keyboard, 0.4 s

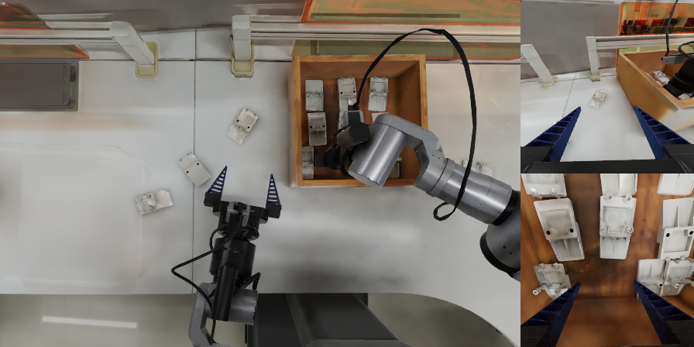R 228 921 75, 0 100 7, 100 0 1, 102. L -10 832 40, 17 27 95, 98 0 -17, 103. Camera 952, 2 100 5, 100 -2 0

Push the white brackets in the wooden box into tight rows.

R> a5 r5 w4 i1 x23
